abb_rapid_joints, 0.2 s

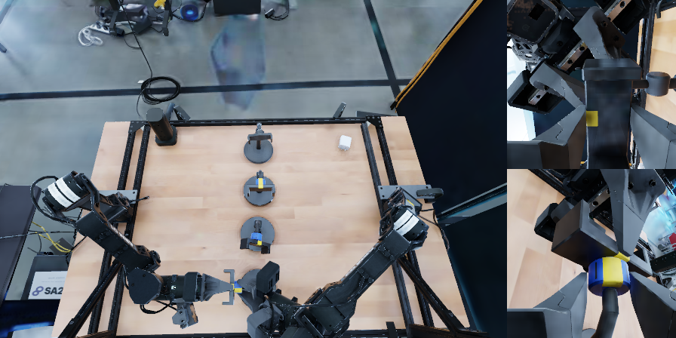R joints 43 130 116 -36 58 -5, -244 48 207, 42 81 -41, 71 -2 70, 28. L joints -49 101 42 62 -48 92, -241 80 205, -1 -100 0, 0 0 -100, 30. Camera -261 18 923, 42 0 -91, -2 -100 0
T_ROB_R: MoveAbsJ [42.9,129.9,116.2,-35.8,58.4,-5.2], vmax, fine, tool0;
T_ROB_R: g_MoveTo 27.8;
T_ROB_L: MoveAbsJ [-49.2,101.3,41.6,61.7,-48.5,91.7], vmax, fine, tool0;
T_ROB_L: g_MoveTo 29.7;

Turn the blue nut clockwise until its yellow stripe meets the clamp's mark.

T_ROB_R: MoveAbsJ [41.6,126.9,113.9,-35.4,51.7,1.7], vmax, fine, tool0;
T_ROB_R: g_MoveTo 16.4;
T_ROB_L: g_MoveTo 18.3;
